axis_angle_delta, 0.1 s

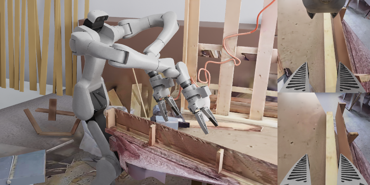R 577 -56 160, 61 -8 -79, -14 -99 0, 98. L 343 -15 155, 52 -11 -85, -19 -98 1, 96. Base. Camera 983 -1493 877, -47 81 -34, 87 50 0

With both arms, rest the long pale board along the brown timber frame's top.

right position: -0.2 -0.8 -3.5; rotation: -0.17 0.43 -0.89 1.1; gripper: 9.9
left position: 0.2 -0.7 -2.3; rotation: 0.60 -0.27 0.76 0.7; gripper: 9.7
base: 0.0 0.0 0.0
